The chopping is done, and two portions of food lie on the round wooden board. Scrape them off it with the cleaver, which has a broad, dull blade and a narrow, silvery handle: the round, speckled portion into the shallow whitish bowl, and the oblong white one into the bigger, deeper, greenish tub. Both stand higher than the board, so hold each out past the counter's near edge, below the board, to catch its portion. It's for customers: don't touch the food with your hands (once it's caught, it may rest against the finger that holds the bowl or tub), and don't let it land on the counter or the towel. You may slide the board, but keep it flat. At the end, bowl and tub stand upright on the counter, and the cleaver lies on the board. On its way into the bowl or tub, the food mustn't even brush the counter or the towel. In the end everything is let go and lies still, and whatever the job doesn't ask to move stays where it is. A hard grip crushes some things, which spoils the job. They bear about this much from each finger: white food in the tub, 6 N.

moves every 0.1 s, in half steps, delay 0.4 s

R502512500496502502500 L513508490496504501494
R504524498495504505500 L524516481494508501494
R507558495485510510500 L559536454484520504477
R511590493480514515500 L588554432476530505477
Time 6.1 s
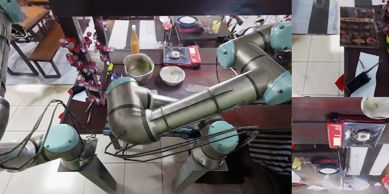C550 R595594416501553585400502500088 L357590412499586551600500501087

R515618490472518520500 L618572410469540508465
R517638490467522522500 L636584394463546509465
R517650490465524525500 L647592384461550511463
R519656488463526525500 L652594380459552511464
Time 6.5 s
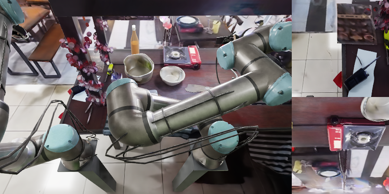C550 R596596416502555583400501502088 L360592410500587548600501498082

R519658488463526525500 L655596385461552511465
R519660488461526525500 L657596391463552511469
R519656493461528525500 L661594405469552510475
R520652497461528525500 L666592414473552510477
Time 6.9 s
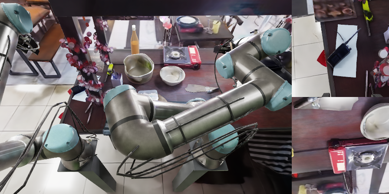C550 R597612414503566575401492510088 L376602399505593535598502480047

R521644505463532525500 L673590432481550507486
R524638513465534523500 L678588445485550506486
R527630523467536522500 L685586462493550505495
R530622530466540520500 L690584476496550502495
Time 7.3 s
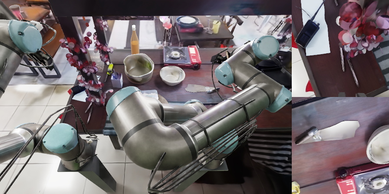C550 R600631413503577564404485523088 L395613386507598519591502459014

R534612542466542518493 L696584485500550502500
R535604552468546516493 L699582493502548502500
R540596559468548514490 L700584501502548502500
R541592565470550514490 L698586507502546502500
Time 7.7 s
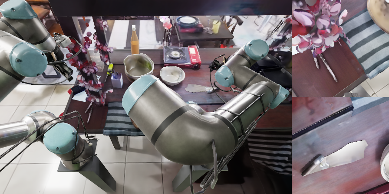C550 R603647414502586551410480539088 L417623380508599510580500440001

R541588569470550514491 L692588520502544502500
R541586571469550512494 L687592530500544502500
R542586573469550512493 L679596546501542504500
R542586573467550512495 L675598560499540504500
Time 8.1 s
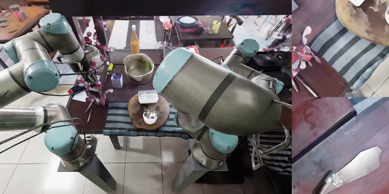C550 R607660420504592538421480557083 L441633379509599509567501425001

R542586573467552512493 L667602575497538506500
R542586573468552514495 L662606588497536506500
R541584571469550512494 L658606601497534506500
R539582570469548512495 L655610609495532507500
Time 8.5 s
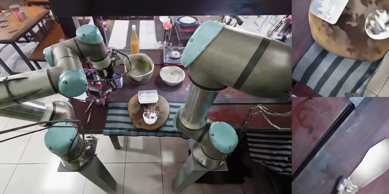C550 R612670428505597525435484575076 L463644383510599508552502415001

R533568556475540509495 L654610613495532509500
R526556545481532508500 L652612616495532509500
R518538530487522506500 L652612616495532509500
R510524519492514503500 L652612616495530509500
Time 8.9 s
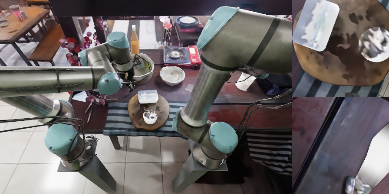C550 R617680437503599511454492588070 L483656392508600505538502408001

R505512509496506502500 L648610614495530509500
R503506506 L643608611495530509500
R500504502 L619590592497524506500
L596574574497520504500
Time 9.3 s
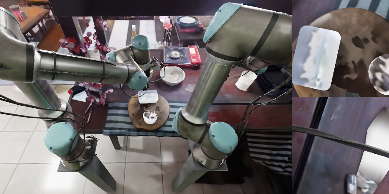C550 R621687442500600502467498594066 L502669406505600502525501403001

L563550550499514504500
L538530531498508502500
L520516518
L509508509
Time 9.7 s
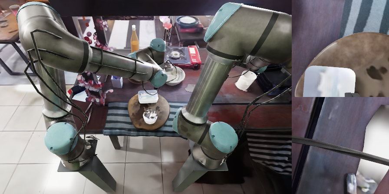C550 R621688443500600501469499595066 L518681419501600500514500401001

L504504503
hold
hold
hold
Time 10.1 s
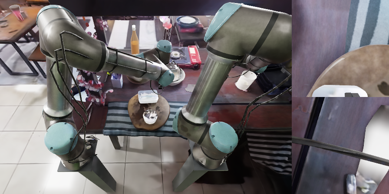C550 R621688443500600501469499595066 L524685423500600500509500400001

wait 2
R502508502 L506506503
R505518505 L515512506
R512542513 L536528514500504502500
R518566518498498498500 L555540521501504504500
R525586523 L574554525501506506500
R530600526 L584562530501508508500
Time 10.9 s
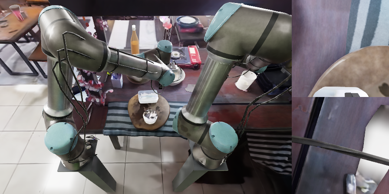C550 R621688443500600501469499595066 L525686424500600499509499400001

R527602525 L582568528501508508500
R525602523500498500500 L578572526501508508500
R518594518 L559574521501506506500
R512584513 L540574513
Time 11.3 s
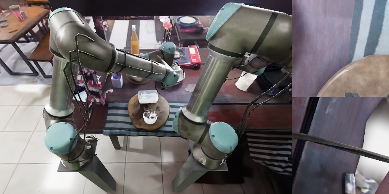C550 R623695445500600500468500595066 L531690426499600499508499400001

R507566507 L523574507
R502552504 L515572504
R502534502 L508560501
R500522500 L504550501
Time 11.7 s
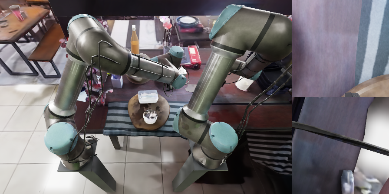C550 R626707448500600500468500595066 L540699429495600499505500400001

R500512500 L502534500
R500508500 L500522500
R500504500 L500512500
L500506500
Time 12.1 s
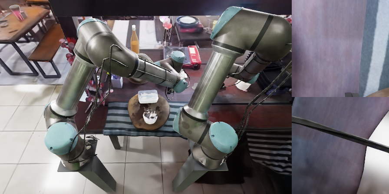C550 R627713449500600500467500595066 L542707430495600500504500400001

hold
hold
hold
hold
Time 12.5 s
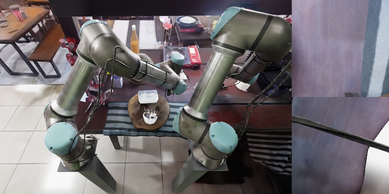C550 R627715449500600500467500595066 L542710430495600500504500400001

R508500503
R519500504
R544500511
R565500516500498500500
R583500520
R594500522
R583500520
R571500517
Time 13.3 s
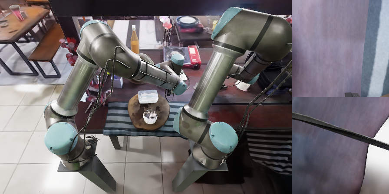C550 R629715449500600500467500595066 L542710430495600500504500400001

R548500512
R529500506
R517500504
R508500501
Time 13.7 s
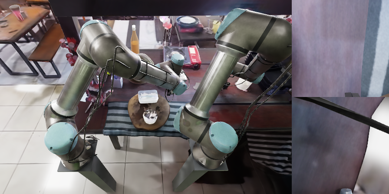C550 R639715452500600500467500594066 L542710430495600500504500400001

hold
hold
hold
hold
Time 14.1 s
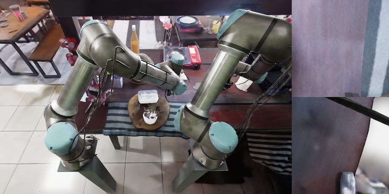C550 R643715453500600500467500594066 L542710430495600500504500400001

hold
R498504500 L500502500
R498506500 L500506500
R498514500500498500500 L502516498
R498522500 L502524498
R496530499 L500534498
R496534499 L500538498
R496534499 L500540498
R496532499 L500542498
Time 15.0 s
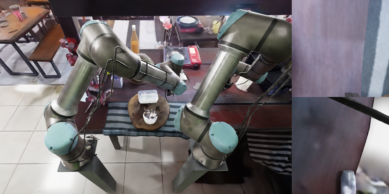C550 R644715453500600500467500594066 L542711430495600500504500400001

R496526499500498500493 L491534489
R496520501500498500493 L484526482
R496512501500498500460 L474516473
R498508500500498500460 L468510468
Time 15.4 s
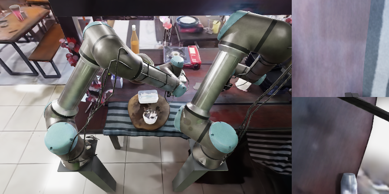C550 R644719453500600500466500594066 L542715430495600500504500400001

R498504500500500500460 L465500466
R498502500500500500460 L463496464
R498502500500500500460 L463496464
R498500500500500500464 L461496463
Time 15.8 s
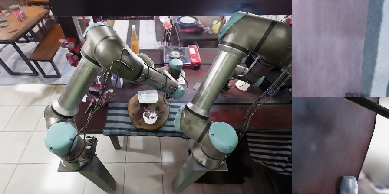C550 R644721453500600500465500594061 L540718428494600500504500400001

R498500500500500500477 L459498461
R498500498500500500480 L459498461
R500490498500500500481 L459496461
R501480496500500500481 L461496461
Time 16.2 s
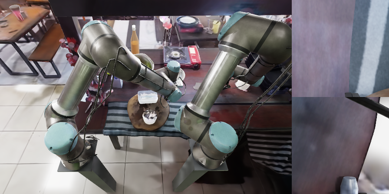C550 R643722453500600500465500594022 L536718424495600500504500400001

R505454493 L461496463
R509430493 L461496463
R513408490 L459498463
R515394488 L459498461
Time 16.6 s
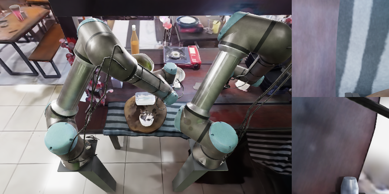C550 R643722453500600500465500594020 L531718420495600500504500400001

R510394470492502501490 L459498461
R504396455486502502490 L459498461
R489412413467506506490 L459496461
R472428375451510508490 L459496461
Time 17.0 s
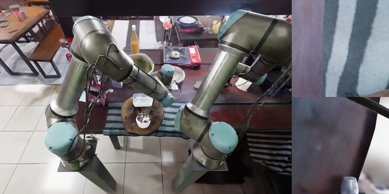C550 R644715452500600500465500594020 L527718415495600500504500400001

R459442340435514512490 L461496463
R448452317423516514490 L461498463
R443456304417516515490 L468498470
R440458296413516515490 L475498475
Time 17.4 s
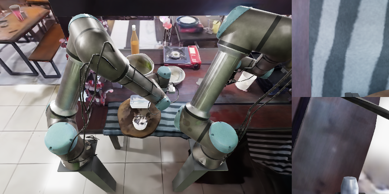C550 R644704446498600494466505594020 L522718411495600500504500400001

R437460294413516515490 L491492489
R437460292411516515490 L506484499
R440460296413516517490 L535466518
R438462298413516517490 L561448533
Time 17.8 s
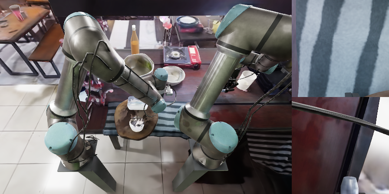C550 R638699425491593465471531590020 L518717407495600500504500400001

R448468331427514515490 L583432564506500499514
R458472364441512512490 L596420589512502498507
R474480409461508507490 L600414622520502497518
R485488445476504505490 L603412646528504496518
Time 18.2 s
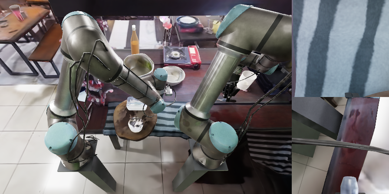C550 R630694401482574435474560576020 L518716406494600500504500400001

R492492471488502502490 L608418666534504496517
R498496484494500501490 L611426677538504495522
R499498492 L618442679542504495523
R501498496 L620458678544506494522
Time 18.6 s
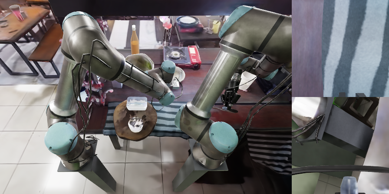C550 R624691383475554419474576559020 L529707416495600504503504400011

L604472652538504495515
L586482624532504496514
L557490583520502497505
L535496552512502498500
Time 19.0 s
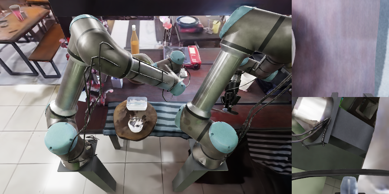C550 R624691381474550418474578556020 L542698436498598519502519402031

L518498528506500499500
L508500515
L503500508
L501502504
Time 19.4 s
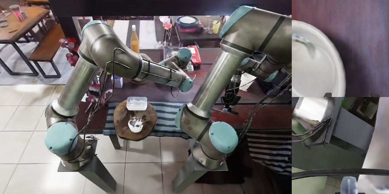C550 R624690380474550417474579556020 L553695452500595532501532405045

hold
hold
hold
hold
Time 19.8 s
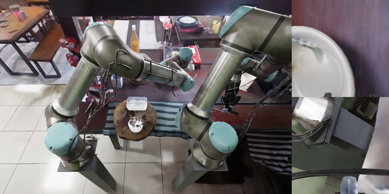C550 R624690380474550417474579556020 L555695454500594533501533406045

hold
R500506502508500499490
R502512504514500496490
R507526509533498492490
R514538514551498485490
R519548520568496481490
R523556525580496478490
R526560527586496475490
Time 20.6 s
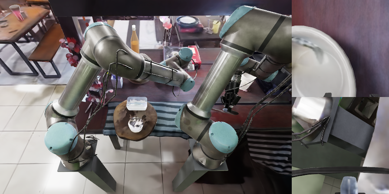C550 R624691381475552419474577558020 L555695454500594534501534406045

R526562529589496474490
R526562531589494474490
R526560531591494474490
R526558529586494475490
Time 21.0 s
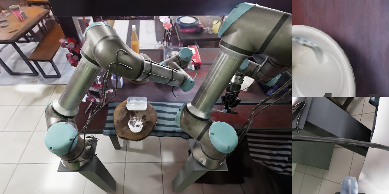C550 R626697383479573434478562575020 L555695454500594534501534406045

R524556527580496476490
R519552522564496480490
R514550516550498483490
R509548511533498490490
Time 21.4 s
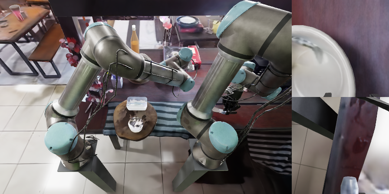C550 R629705387489593466482532593020 L555695454500594534501534406045

R505548505519498493490
R502548502510498497490
R500548500
R500540500
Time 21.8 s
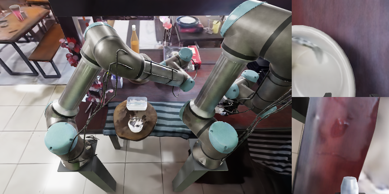C550 R631712390497600494482506598020 L555695454500594534501534406045

R500532500
R500522500502500500540
R500514498500500500540
R500508498500502500540
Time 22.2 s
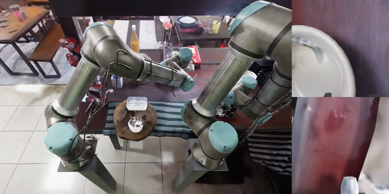C550 R632718390499600500481500598020 L555695454500594534501534406045

R498504498500502500540
R498502498500502500540
R498500498500500500527
R500500498500500500513
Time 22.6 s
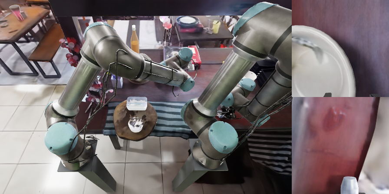C550 R632721390500600500481500598022 L555695454500594534501534406045

R500500500500500500507
hold
hold
hold
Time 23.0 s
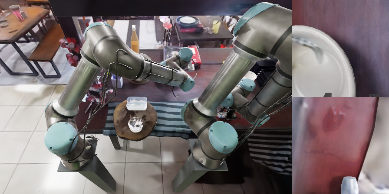C550 R632721390500600500481500598061 L555695454500594534501534406045

hold
hold
hold
hold
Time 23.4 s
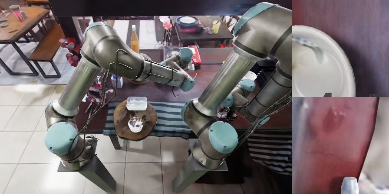C550 R632721390500600500481500598066 L555695454500594534501534406045

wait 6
R498506498
R498510498500502500500
R498512498500502500493
R498512498500502500493
R498510498500502500460
R498506498500500500460
R498504498500500500460
R500502498500500500460
R500502498500500500460
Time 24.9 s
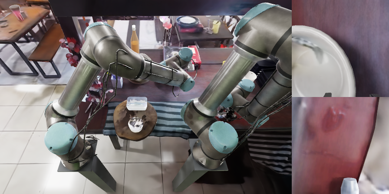C550 R632722390500600500482500598065 L555695454500594534501534406045

R500500500500500500500
R500500500500500500513
R502500502500500500517
R502500500500500500518
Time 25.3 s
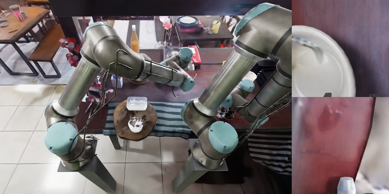C550 R632722391500600502482499598032 L555695454500594534501534406045

R502500500500500500518
R500500500500500500514
hold
hold
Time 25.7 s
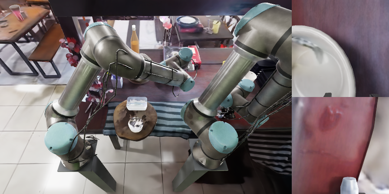C550 R632722391500600501482499598022 L555695454500594534501534406045

R500492500500500500463 L502506504
R500484498500500500463 L503514506
R501460496500500500463 L506534513
R501440494 L507554521
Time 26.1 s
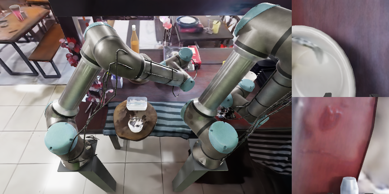C550 R632722391500600501482499598038 L555695454500594534501534406045

R499424490490500501472 L506568528500502502500
R496416486482500504481 L506578530
R492420483463502509481 L504580530500502502490
R485424480449502515481 L502582530500500500490
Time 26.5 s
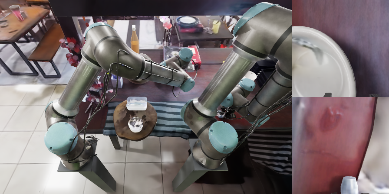C550 R632720391500600501482499598024 L555696455500594534501534406045

R481430476434504519490 L499566524500500500479
R478434473424504520490 L498550518500500500480
R478434473418504521490 L500532512500500500478
R476436471414504523490 L499522506500500500479
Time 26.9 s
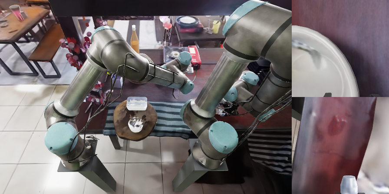C550 R632711389498600494482505598019 L556705458500594534500534406045

R476436471412502523490 L501514504500500500479
R476436473412502523490 L500510502500500500480
R479438475414502523490 L500508502500500500486
R479440475416502523490 L500506502500500500487
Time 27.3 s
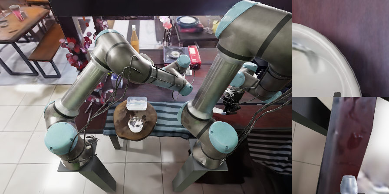C550 R629704386489593466483532593019 L556711460500594534500534406024

R483450480432502519490 L498506502
R486460484443502515490 L498504502
R491472491463502509490 L498504500
R495484495476500505490 L498504500
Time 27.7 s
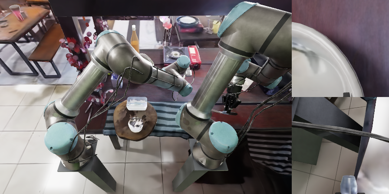C550 R626697383479573435479561576019 L556712461500594534500534406004

R498490498488500504490
R500496498
hold
L498502498
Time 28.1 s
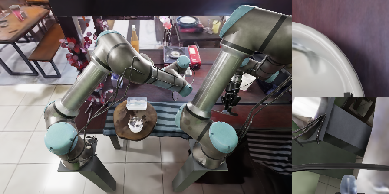C550 R624692381474554420475577559019 L556712461500594534500534406003

L498502498
L498502498
L498502498
R502506504508500497490 L498502498
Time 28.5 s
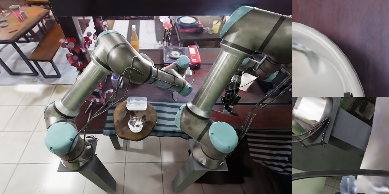C550 R624691381474550418474578556019 L556712461500594534500534406003

R505512505515498494490 L498502498
R509528511537498489490 L498502498
R514540516554498483490 L498502498
R519552522572496479490 L498502498
R522558527582496477490 L498502498
R524562531589494474490 L498502498
R526562533591494474490 L498502498
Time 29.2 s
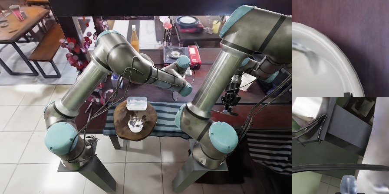C550 R625692381475556421475575561019 L556712461500594534500534406003

R526562533593494472490 L498502498
R526562533593494472490 L498502498
R524560531586494475490 L498502498
R522556527578494476490 L498502498
